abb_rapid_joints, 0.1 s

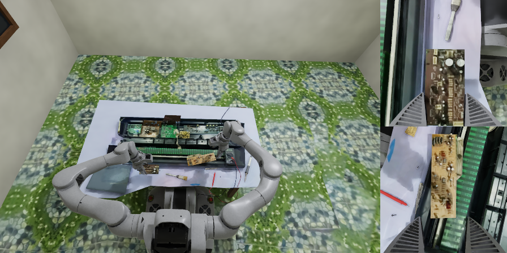R joints 20 -59 -101 -94 12 -18 74, 530 -248 129, -1 15 -99, 97 25 3, 75. L joints -22 76 107 -131 -20 52 -57, 406 237 98, 3 -14 -99, -100 -3 -2, 65. Camera -102 -48 1416, 55 -1 -84, 2 -100 2
T_ROB_R: MoveAbsJ [20.4,-59.0,-101.3,-93.9,12.3,-17.9,73.9], vmax, fine, tool0;
T_ROB_R: g_MoveTo 75.0;
T_ROB_L: MoveAbsJ [-21.6,76.4,106.9,-131.4,-20.1,52.1,-57.5], vmax, fine, tool0;
T_ROB_L: g_MoveTo 65.2;

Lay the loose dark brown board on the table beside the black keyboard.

T_ROB_R: MoveAbsJ [22.0,-60.2,-104.6,-94.9,14.2,-17.2,71.3], vmax, fine, tool0;
T_ROB_R: g_MoveTo 74.7;
T_ROB_L: MoveAbsJ [-17.9,80.1,109.1,-131.8,-20.1,51.1,-52.9], vmax, fine, tool0;
T_ROB_L: g_MoveTo 59.4;
